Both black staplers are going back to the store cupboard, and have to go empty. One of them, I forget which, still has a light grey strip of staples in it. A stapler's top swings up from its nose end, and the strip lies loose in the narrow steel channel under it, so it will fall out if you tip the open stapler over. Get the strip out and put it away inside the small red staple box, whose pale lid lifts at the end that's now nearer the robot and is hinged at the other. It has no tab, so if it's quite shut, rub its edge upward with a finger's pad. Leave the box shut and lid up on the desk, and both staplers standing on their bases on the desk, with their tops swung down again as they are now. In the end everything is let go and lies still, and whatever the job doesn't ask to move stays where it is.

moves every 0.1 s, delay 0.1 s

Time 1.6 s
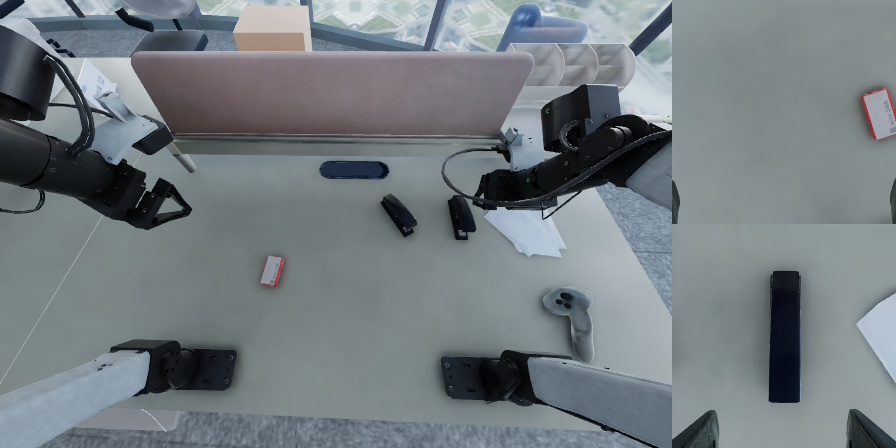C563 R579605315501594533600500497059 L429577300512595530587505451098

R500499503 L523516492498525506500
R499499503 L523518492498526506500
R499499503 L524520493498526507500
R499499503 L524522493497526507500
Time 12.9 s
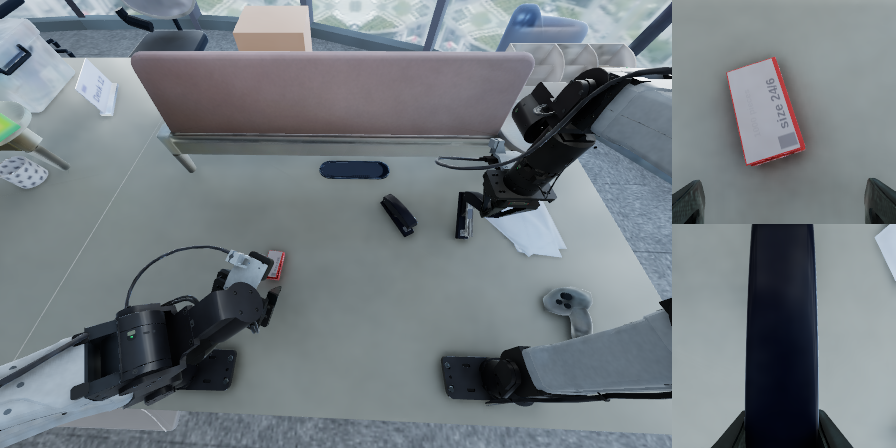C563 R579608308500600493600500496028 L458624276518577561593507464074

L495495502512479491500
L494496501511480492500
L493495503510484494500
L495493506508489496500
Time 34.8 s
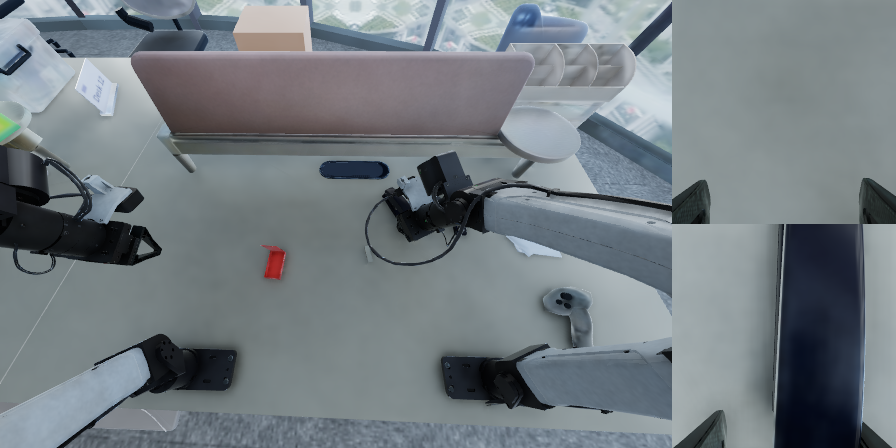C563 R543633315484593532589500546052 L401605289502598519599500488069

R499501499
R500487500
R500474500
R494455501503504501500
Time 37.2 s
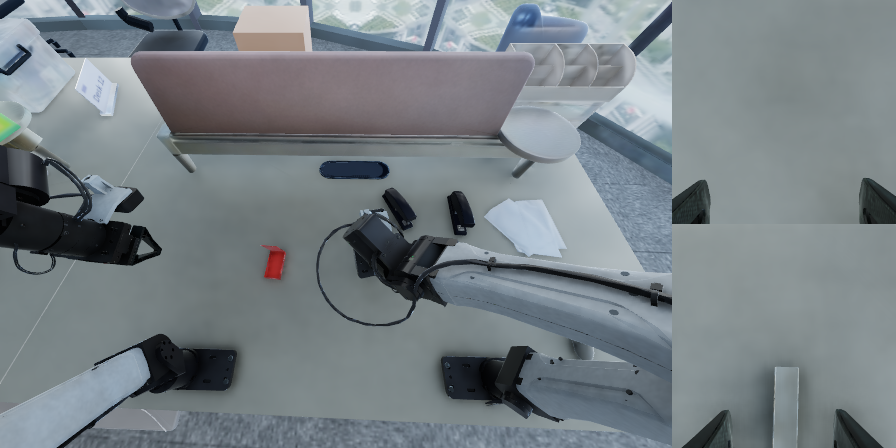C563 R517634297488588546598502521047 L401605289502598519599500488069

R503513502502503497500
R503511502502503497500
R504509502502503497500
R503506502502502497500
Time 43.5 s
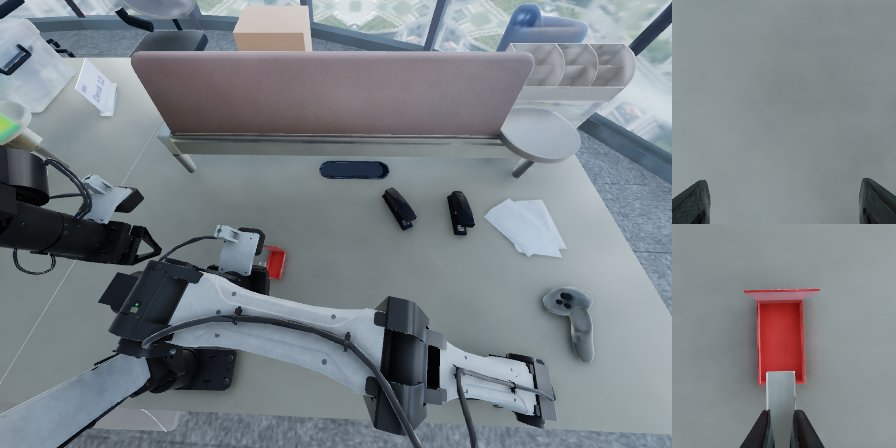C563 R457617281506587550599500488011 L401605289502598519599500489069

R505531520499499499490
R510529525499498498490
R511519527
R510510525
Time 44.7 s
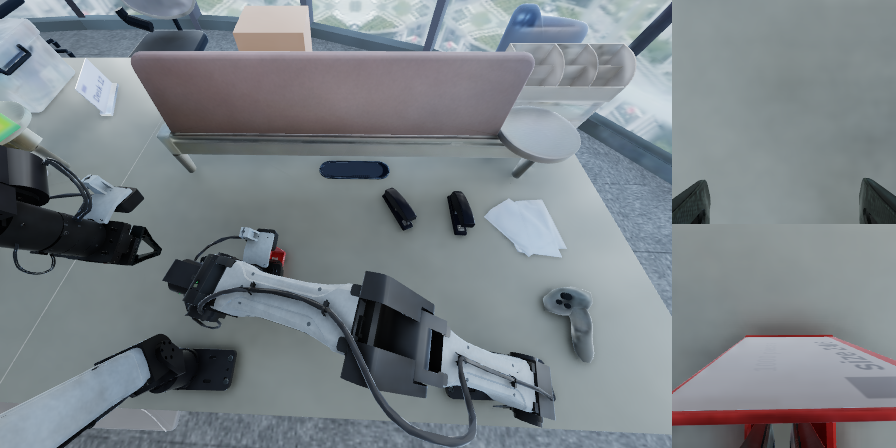C563 R458637290507586550599498490011 L401605289502598519599500489069

R504497501
R504497501
R504498501
R503498501498500500514
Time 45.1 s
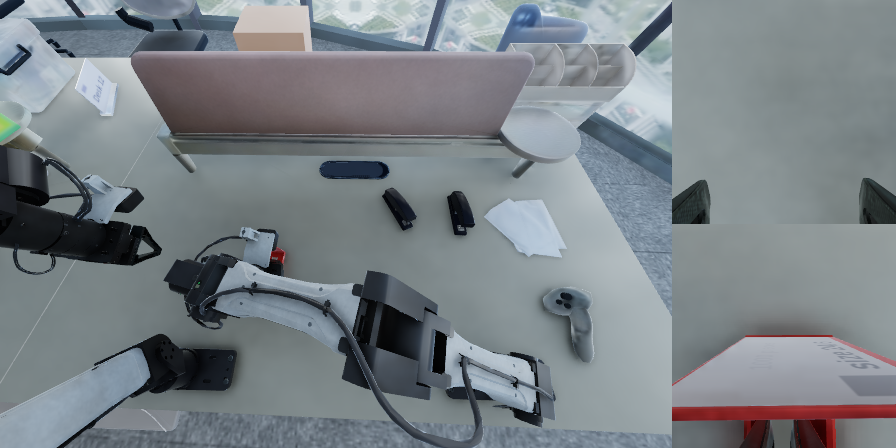C563 R458637290506586551600498491011 L401605289502598519599500489069

R502498501498500500505
R501497501
R500497501
R500497500
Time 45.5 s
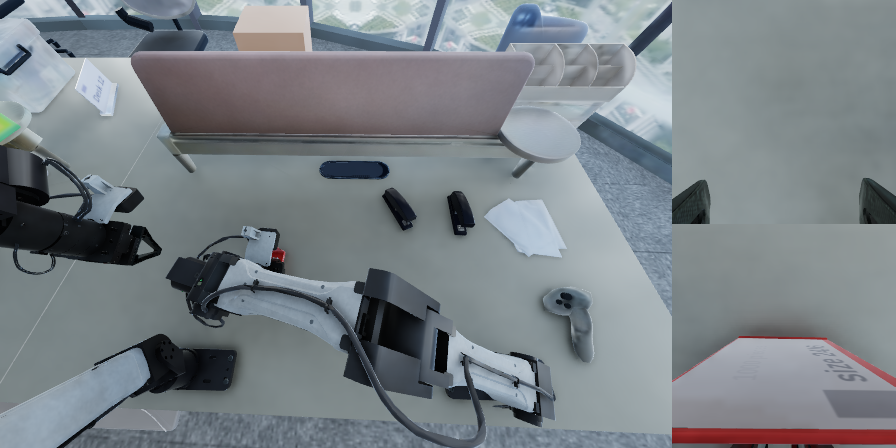C563 R459637290506587549600498491016 L401605289502598519599500489069

R500497500
R499497501
R499497501
R499497501
R498485501
R497473502
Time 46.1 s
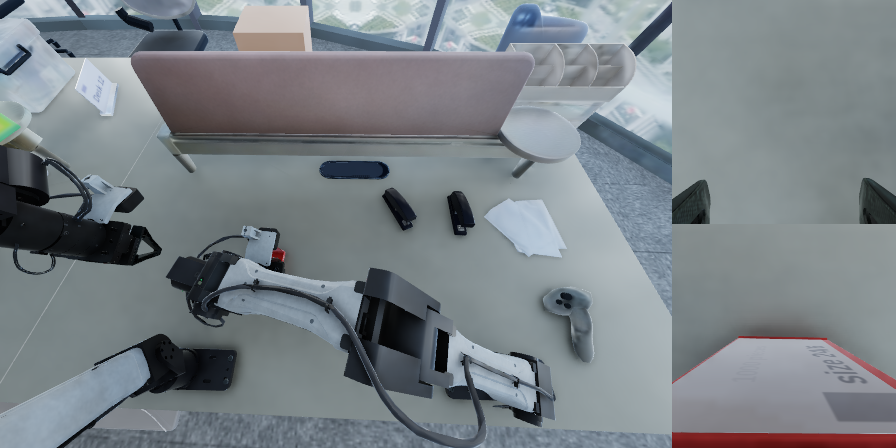C563 R460637290508587548600496491016 L401605289502598519599500489069

R494461494500500503500
R492456486500500506500
R493456484493500509500
R489453485486500513500
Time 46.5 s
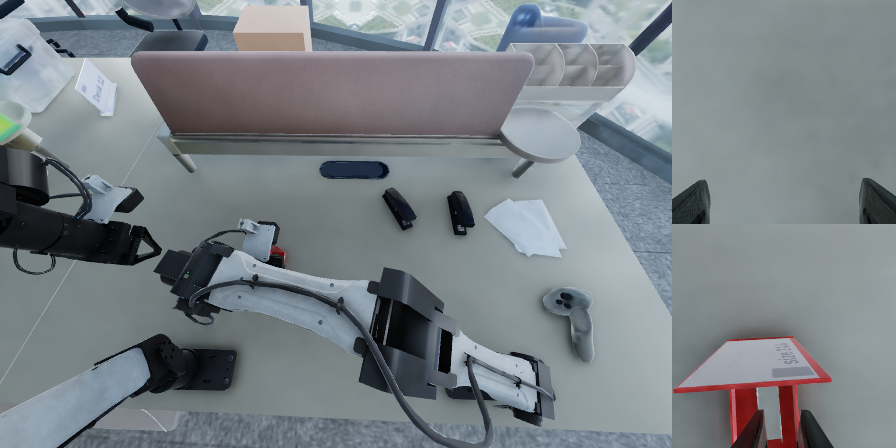C563 R462626288510589545599494491016 L401605289502598519599500489069

R487453485481500516500
R487455486479499516500
R490471491484499512500
R489487493491498508500
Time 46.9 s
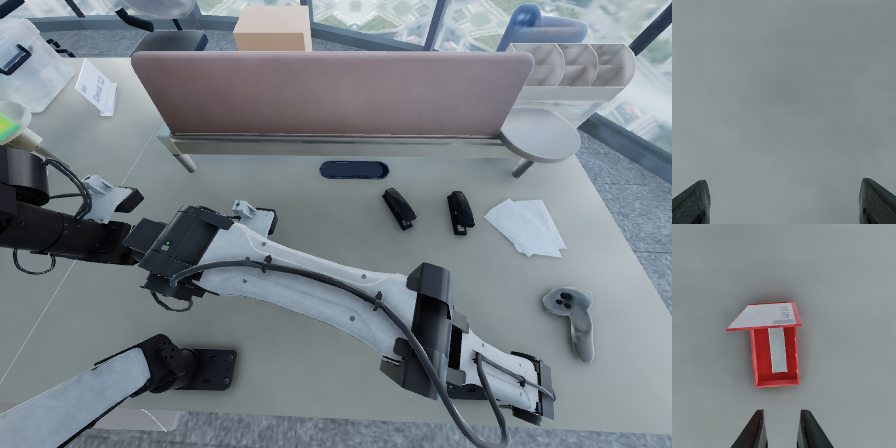C563 R461610285497596529599506489016 L401605289502598519599500489069

R491503492495498503500
R492504493497498501500
R493504496
R493508497
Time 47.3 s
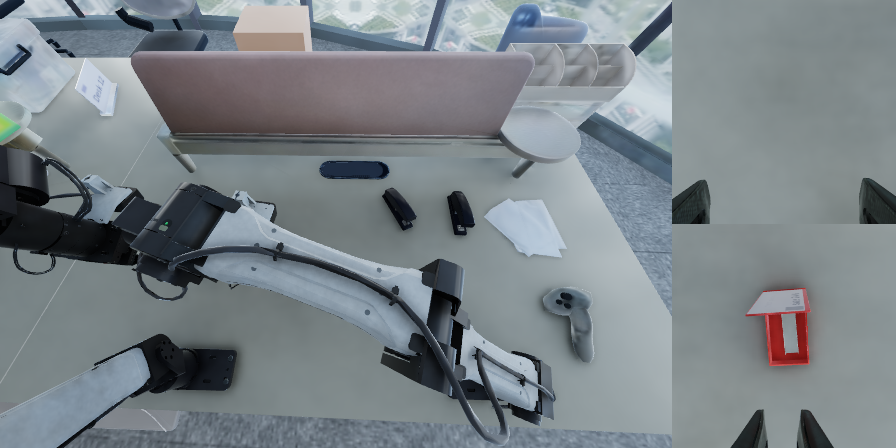C563 R460607284493597525599510490016 L401605289502598519599500489069

R496515497
R497515498
R498511499
R498503500
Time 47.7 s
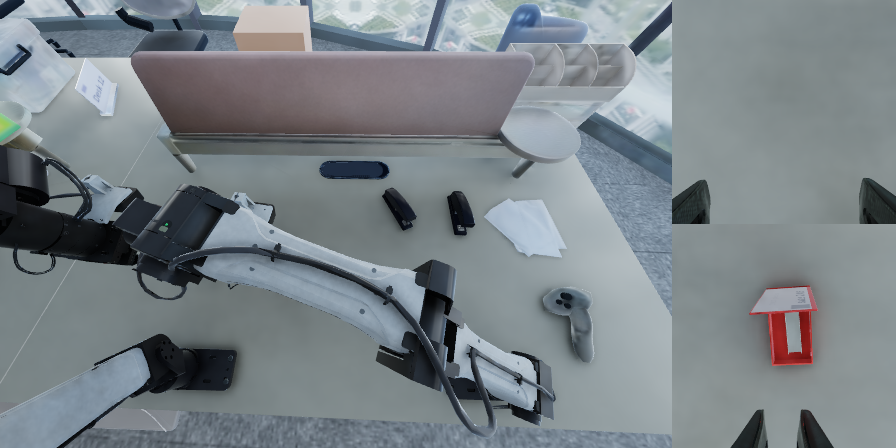C563 R459612284496597523599507490016 L401605289502598519599500489069

R498496500
R499494500
R500496499
R500496499
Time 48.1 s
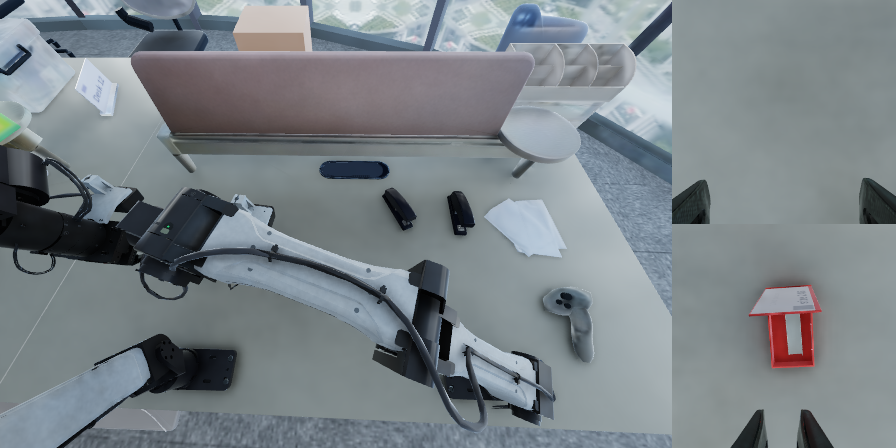C563 R459612284495597524599507490016 L401605289502598519599500489069

R500496499
R500496500
R500497500
R500497500
R500497500
R501497515502498502494
R502496530503497503494
R505497527502497502500
R510498537503498501500
R509499541503497502500
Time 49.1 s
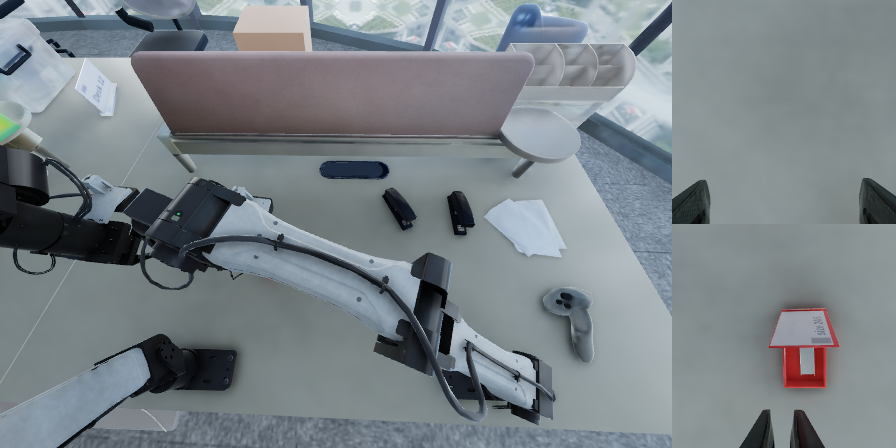C563 R457612291491596526599511493011 L401605289502598519599500489069

R509499536503497502500
R510509533502497501500
R509517529
R508524518498499496500
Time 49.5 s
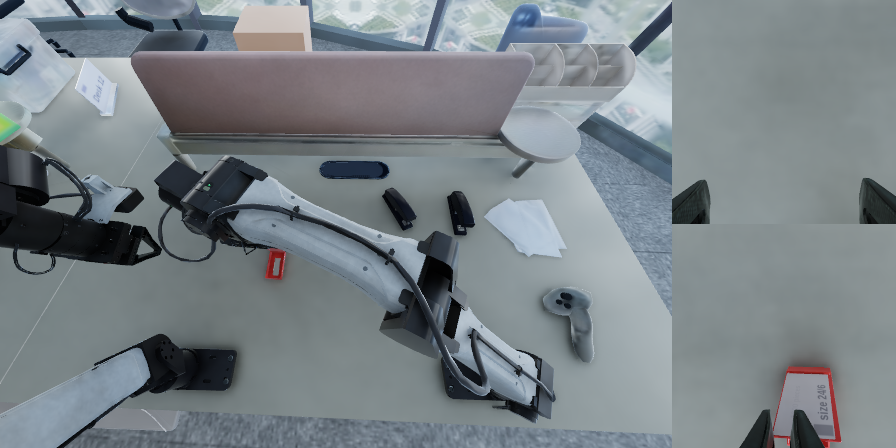C563 R458615302487595529599515496011 L401605289502598519599500489069

R508529509496499494500
R504532495495500492500
R503535484493500490500
R502529473494501491500
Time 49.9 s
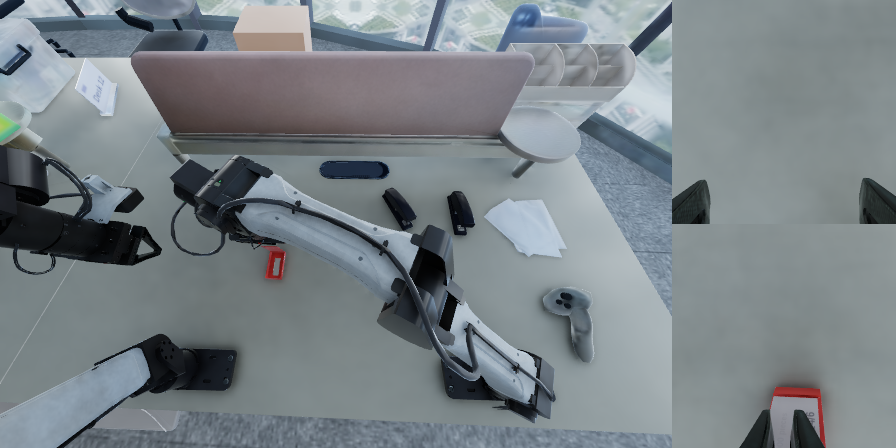C563 R461620302493596526600508497011 L401605289502598519599500489069

R497521462495501495500
R499516468496502496500
R502515473496503495500
R502511478497504495500
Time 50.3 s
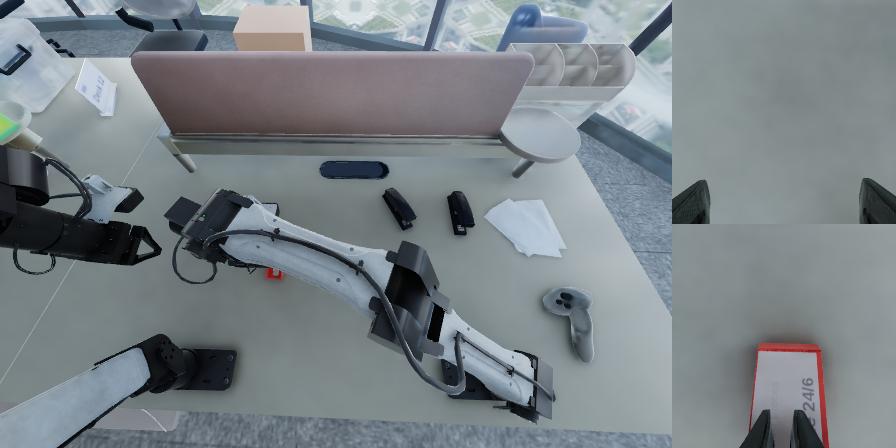C563 R458626291498597523600502500011 L401605289502598519599500489069

R504518481497504496500
R501525484498503498500
R504529488498503497500
R506520494498503498500
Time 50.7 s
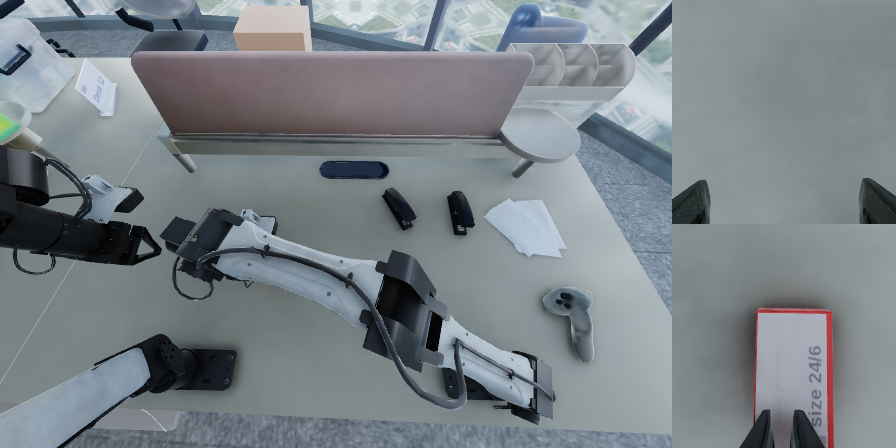C563 R459632286502598520600498498011 L401605289502598519599500489069

R504513499499503500500
R505513500
R506510500
R506510500
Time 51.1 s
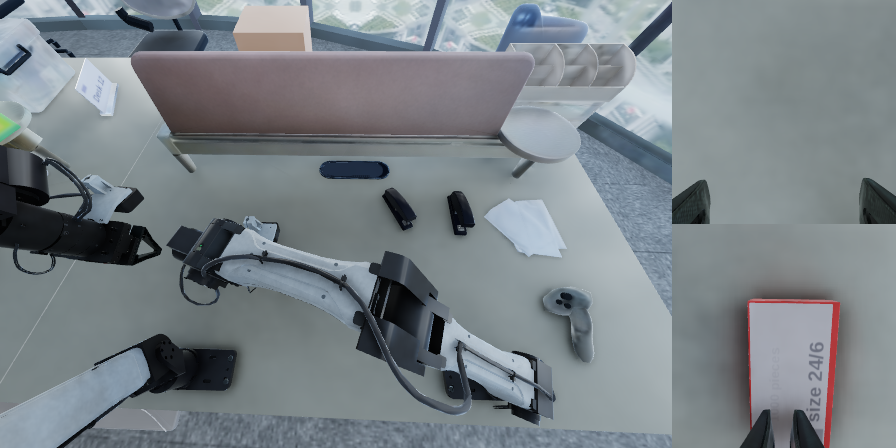C563 R458634286501598521600499498011 L401605289502598519599500489069

R506510500499502498500
R506510500499503498500
R506510500499503498500
R506510500499502499500
R506499500
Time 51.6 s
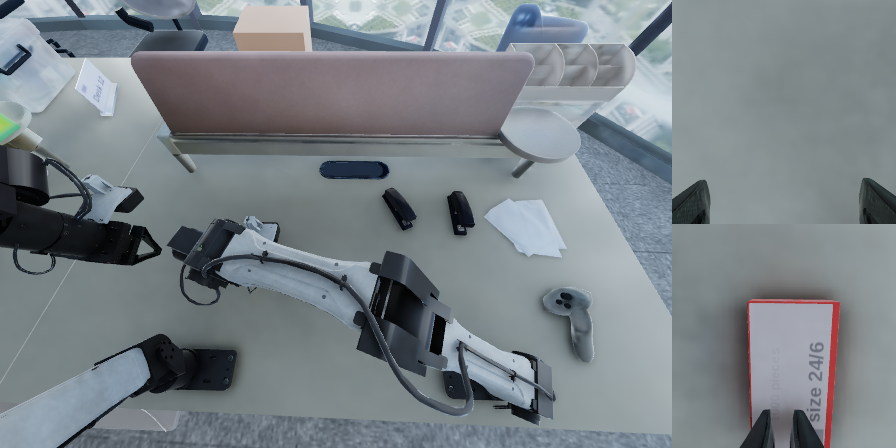C563 R458634286500598521600500497011 L401605289502598519599500489069

R506489499
R505474496503501499500
R500459495508501502500
R496442496514501506540
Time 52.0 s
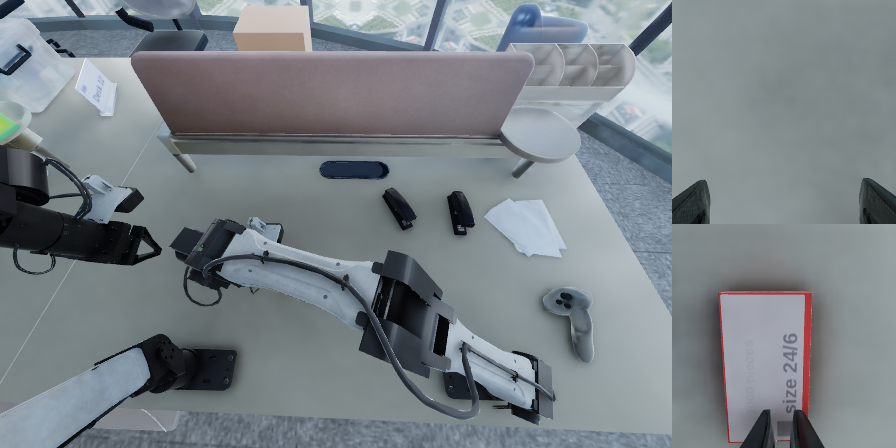C563 R462634284506598521600495496011 L401605289502598519599500489069

R494425495518500509540
R495434498515501509528
R498455503510501506510
R501477506505502503500
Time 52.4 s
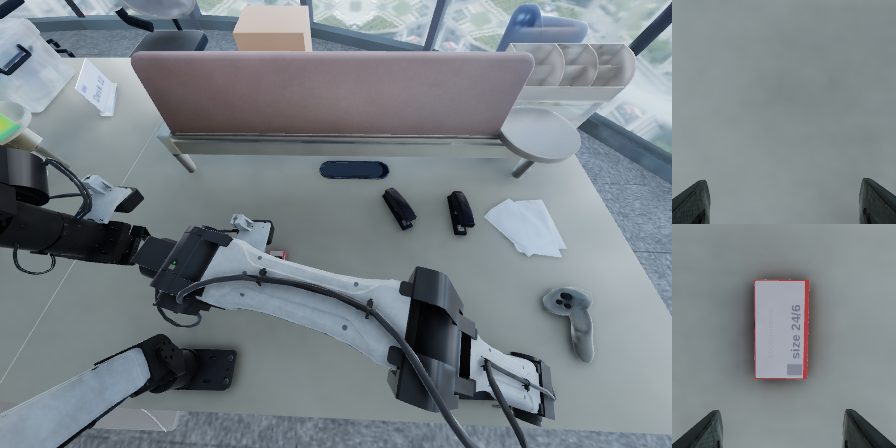C563 R460618281499594533600502497059 L401605289502598519599500489069

R500487505503501502500
R499487505503501502500
R500487504503501501500
R499487504503501502500
